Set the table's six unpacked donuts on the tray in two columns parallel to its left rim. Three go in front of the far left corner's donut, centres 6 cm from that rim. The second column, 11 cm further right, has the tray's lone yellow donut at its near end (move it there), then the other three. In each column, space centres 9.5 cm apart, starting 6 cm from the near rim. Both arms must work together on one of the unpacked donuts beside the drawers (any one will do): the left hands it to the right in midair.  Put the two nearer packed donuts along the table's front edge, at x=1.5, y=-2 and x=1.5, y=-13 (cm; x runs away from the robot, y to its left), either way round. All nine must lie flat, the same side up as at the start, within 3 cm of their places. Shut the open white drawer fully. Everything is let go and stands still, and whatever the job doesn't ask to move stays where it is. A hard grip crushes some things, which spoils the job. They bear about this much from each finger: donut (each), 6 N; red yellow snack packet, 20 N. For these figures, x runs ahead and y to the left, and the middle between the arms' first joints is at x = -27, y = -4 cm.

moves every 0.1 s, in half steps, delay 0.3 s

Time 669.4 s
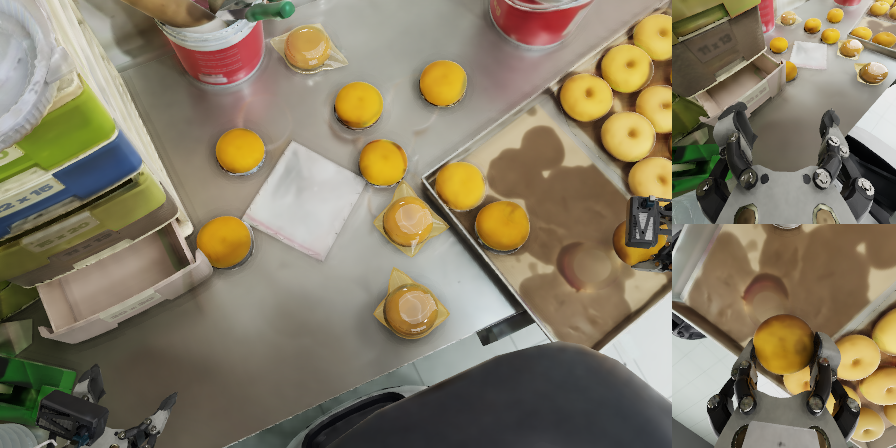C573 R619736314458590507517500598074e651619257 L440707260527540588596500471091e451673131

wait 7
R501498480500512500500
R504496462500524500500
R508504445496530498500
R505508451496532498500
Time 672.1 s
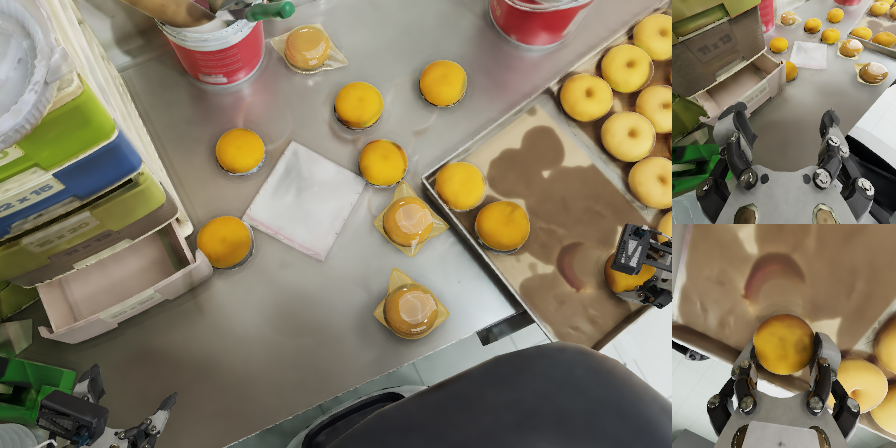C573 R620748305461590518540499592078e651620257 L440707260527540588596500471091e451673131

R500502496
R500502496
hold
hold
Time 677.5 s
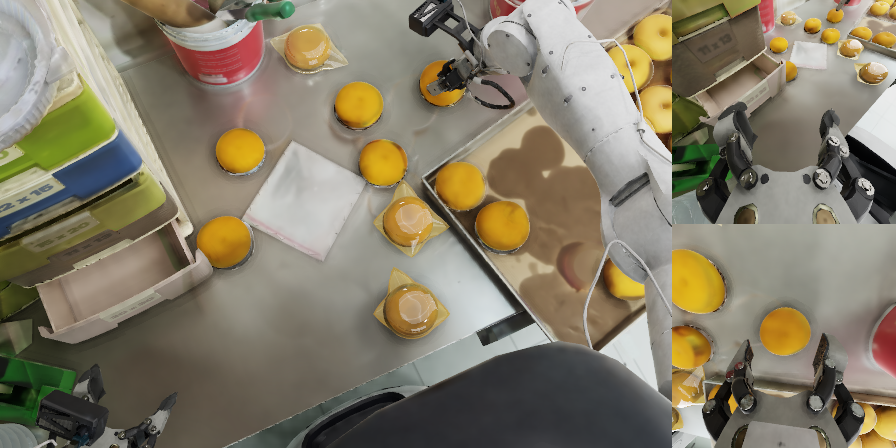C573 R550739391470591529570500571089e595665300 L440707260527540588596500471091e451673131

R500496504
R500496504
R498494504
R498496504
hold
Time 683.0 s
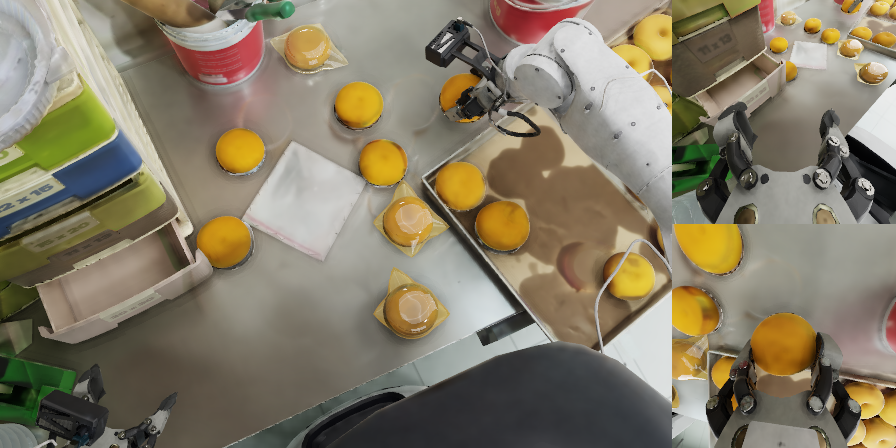C573 R557736374467590527564500577078e618667291 L440707260527540588596500471091e451673131

R533500436501492498500e555486458
R532500433500492500500
R534502434498490499500
R535502437499490497500
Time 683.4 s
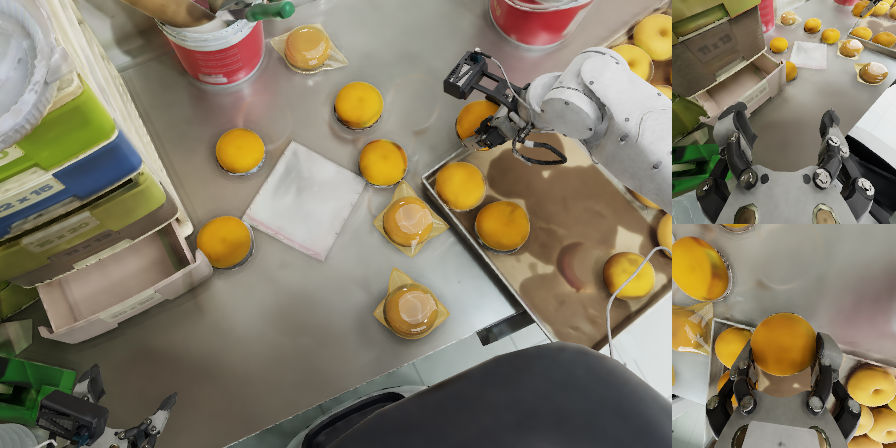C573 R563736361465590525558500581078e630664283 L440707260527540588596500471091e451673131

R534500434501490498500
R534500434500490500500
R535502432498490499500
R535504432497490496500
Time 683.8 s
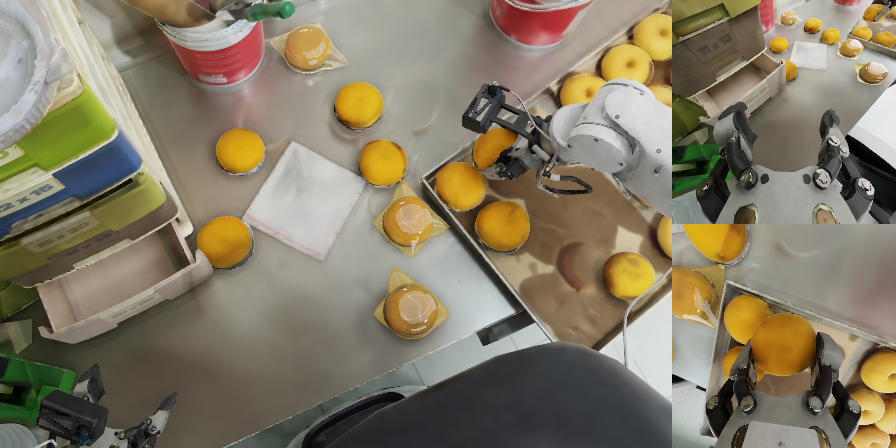C573 R569735349463590523552499585078e640656276 L440707260527540588596500471091e451673131

R534504430497490496500
R533504431498492499500
R535504431498492499500
R535504431497490496500
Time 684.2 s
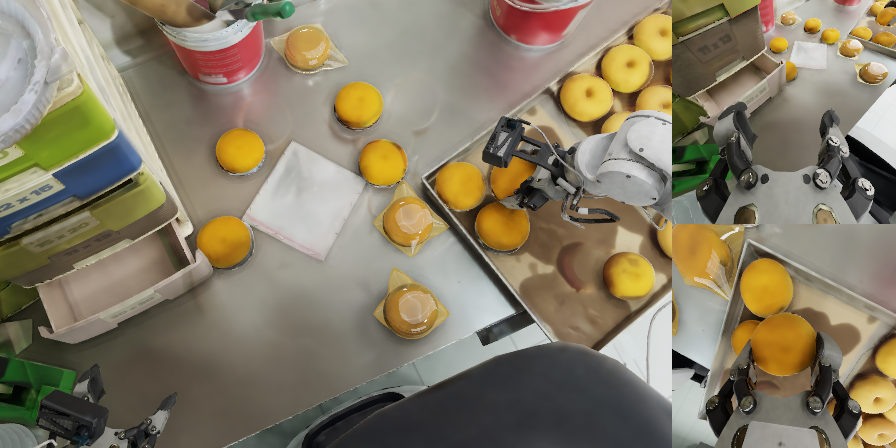C573 R575735336462590521546499589078e646643271 L440707260527540588596500471091e451673131

R535504431497490496500
R533502431499490497500
R535502431497490496500e493428492
R535502431496492498500e488430494
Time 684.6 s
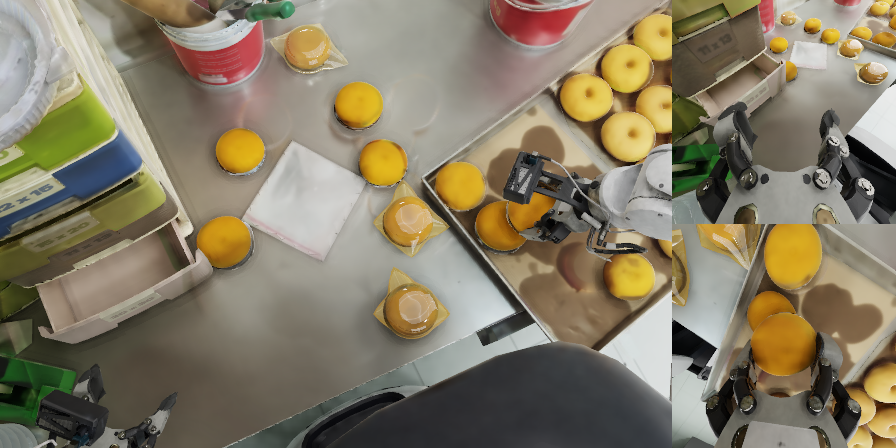C573 R581735323460590518540499591078e648629267 L440707260527540588596500471091e451673131

R535504431499490497500
R535504431497490496500
R534502430496492498500
R535500432498492499500
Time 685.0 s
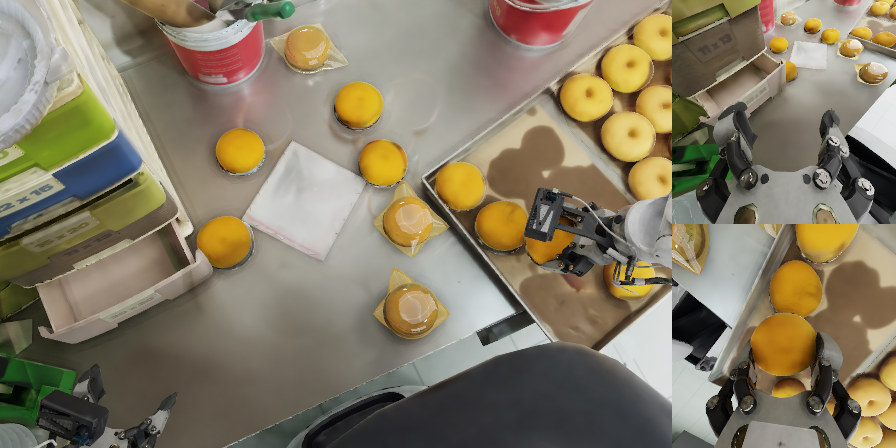C573 R587734311459590516534499594078e647616265 L440707260527540588596500471091e451673131

R535502431498492499500
R533506436499492497500
R531510439497492496500
R520526456496494498500
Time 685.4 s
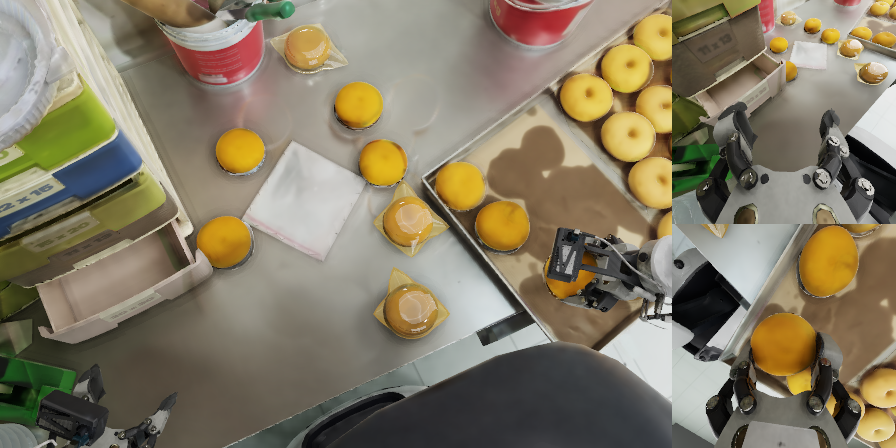C573 R593734298458590513527499596078e645608263 L440707260527540588596500471091e451673131

R514538473
R508534484
R505530489
R503526495
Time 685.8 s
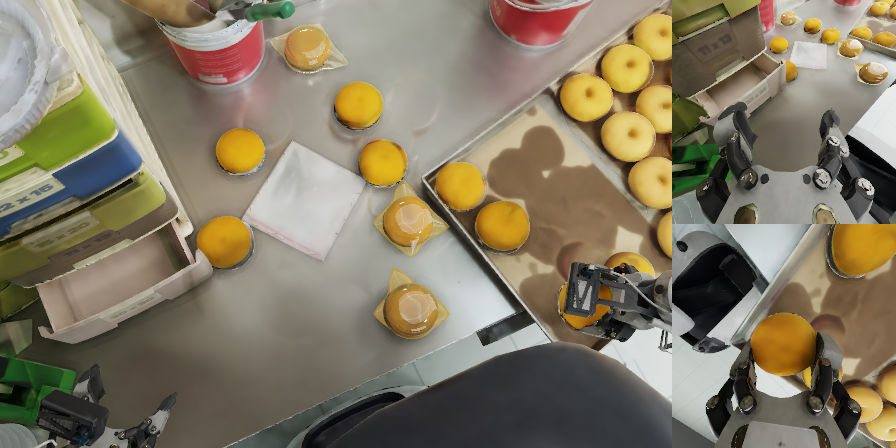C573 R597739289459590510523500597078e645607263 L440707260527540588596500471091e451673131

R502522496
R504518497
R504516497
R504516497
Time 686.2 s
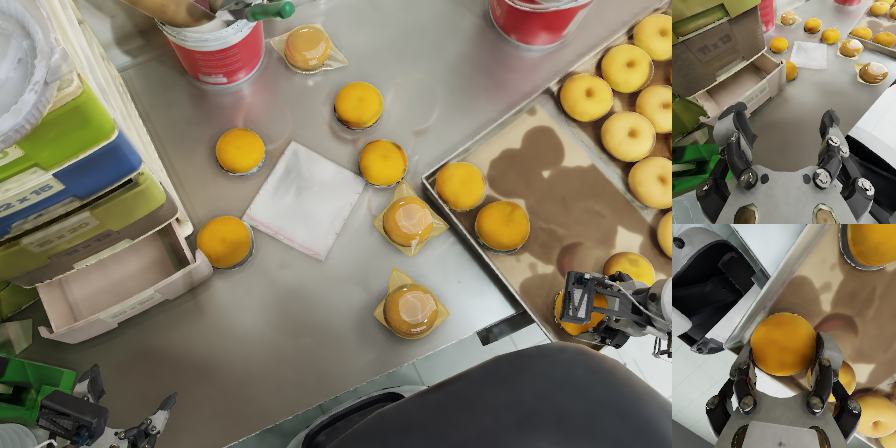C573 R597744288458590510523500597078e646612265 L440707260527540588596500471091e451673131

R504516497
R504514497
R504512497
R504508497500500500514
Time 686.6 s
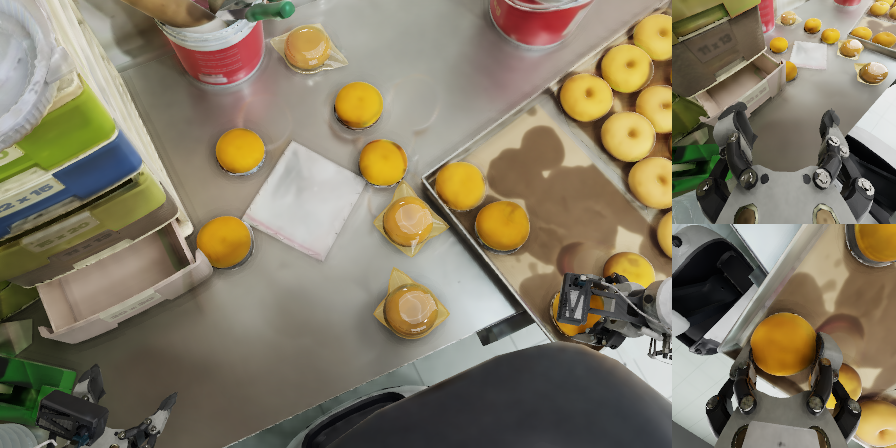C573 R597747288458590510523500597078e647615266 L440707260527540588596500471091e451673131

R504504497500500500511
R504502497500500500506
hold
R504502497
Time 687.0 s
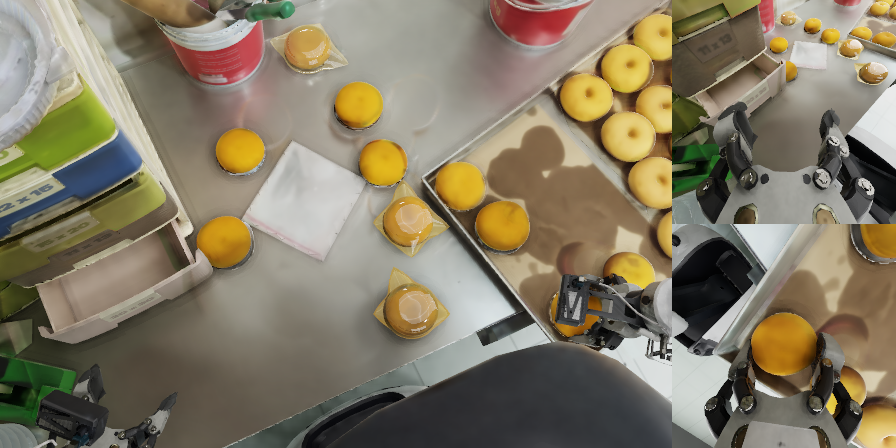C573 R597748288458590510523500597089e647616266 L440707260527540588596500471091e451673131

hold
hold
hold
hold
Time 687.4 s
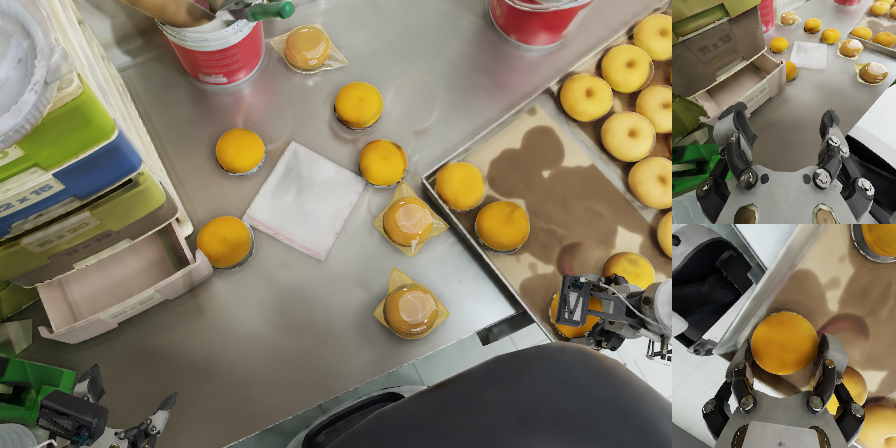C573 R598748288458590510523500597089e646613265 L440707260527540588596500471091e451673131

hold
R500462500
R500426500
R493418505
R487426509
R466446519502502501500
R450462528504504502500
R434478532503504504500
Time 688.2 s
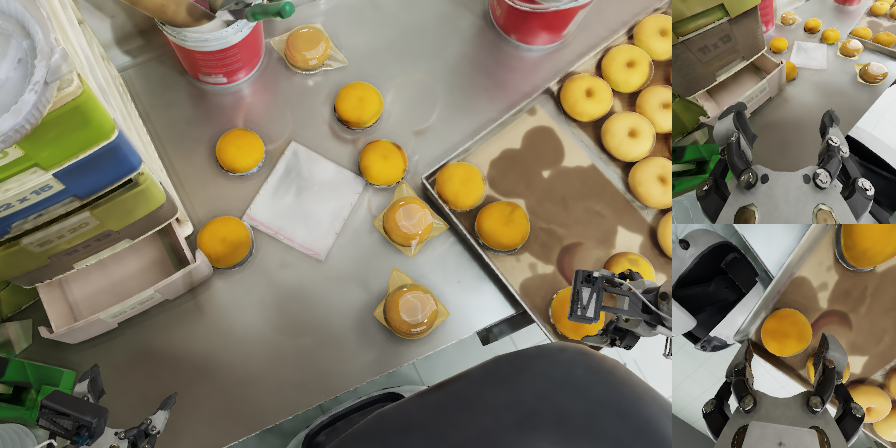C573 R598734288459591509523501597089e644604263 L440707260527540588596500471091e451673131

R434490533503504504500
R426496534504504505500
R426496534504504505500
R426494532502504505500
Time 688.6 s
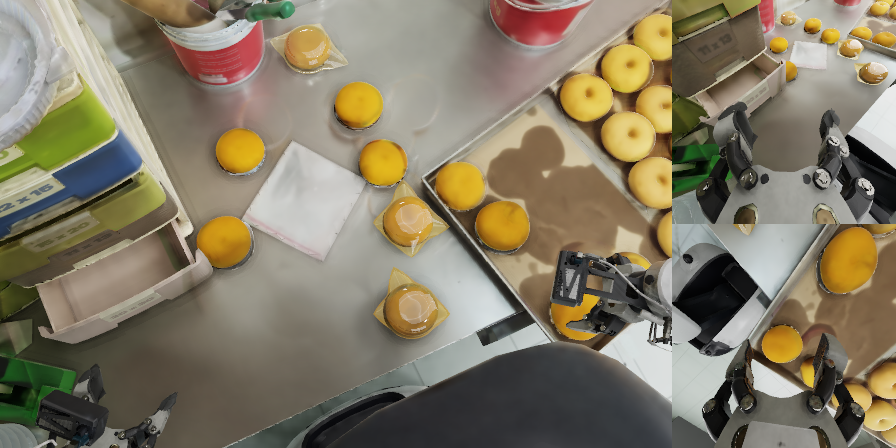C573 R588730293459591512527500596089e644604262 L440707260527540588596500471091e451673131

R426494534502504505500
R427494537504504505500
R429494538504506505500
R428494535502506505500
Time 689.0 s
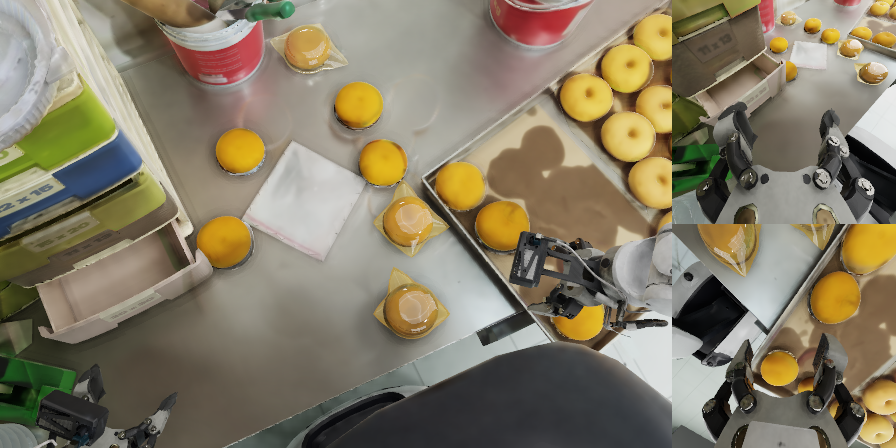C573 R574730299459590514531499595089e647615265 L440707260527540588596500471091e451673131

R430494536502506505500
R429494538504506505500
R427492537504506505500
R426492534504506506500
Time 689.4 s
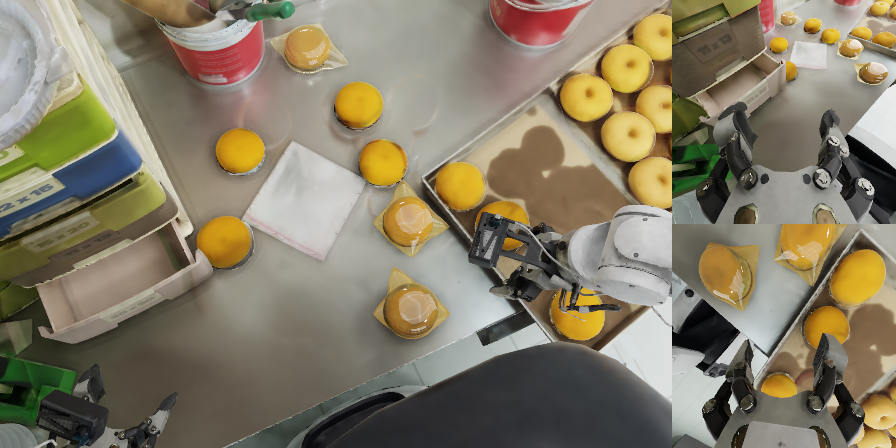C573 R561731306458589517535498594089e648632268 L440707260527540588596500471091e451673131

R429492538504506506500
R429492538502506505500
R429492538504506505500e451598513
R429492538504506505500e446590513
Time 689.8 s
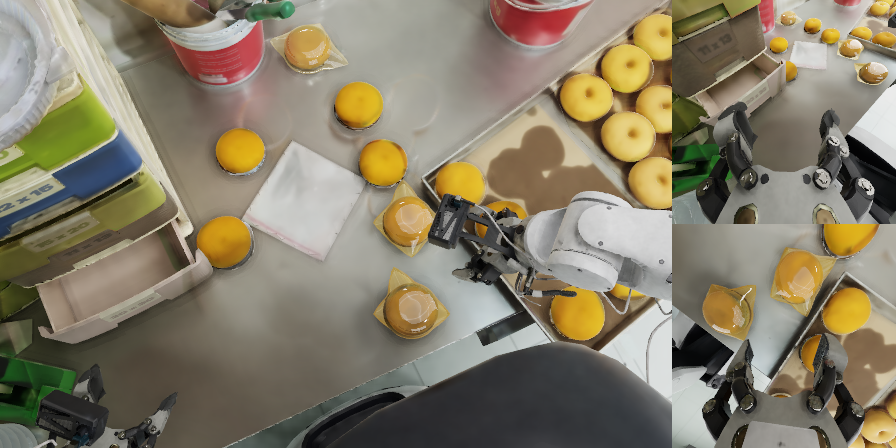C573 R548731312458588521539497592089e644652271 L440707260527540588596500471091e451673131

R429492533502506505500
R430492536502506505500
R431494534503504504500
R433494535503506504500
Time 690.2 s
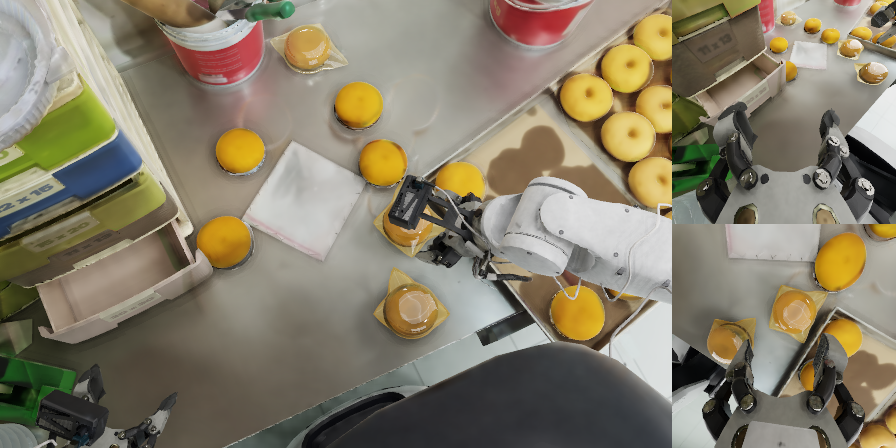C573 R535731320458587524543496590089e634669274 L440707260527540588596500471091e451673131

R431494534503506504500
R432494533503504504500
R434494533503504504500
R435496534501506503500
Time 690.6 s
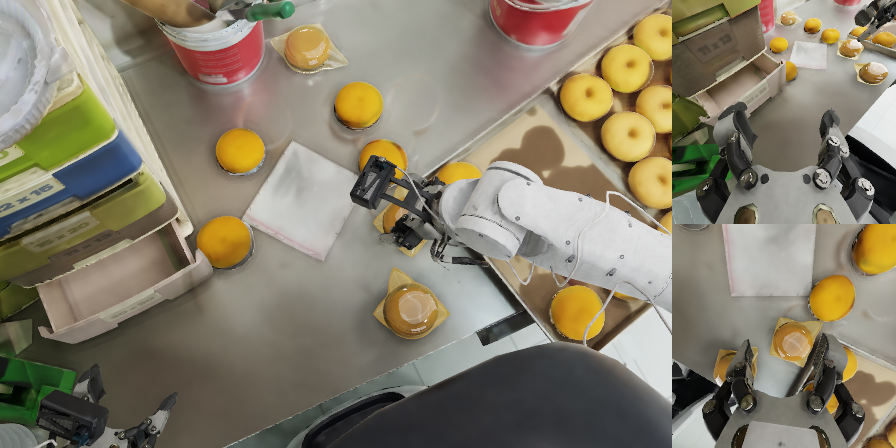C573 R522731326457586527547496588089e621679279 L440707260527540588596500471091e451673131

R434496533501506503500
R433494535504506502500
R434494533504506502500
R434494533501506503500
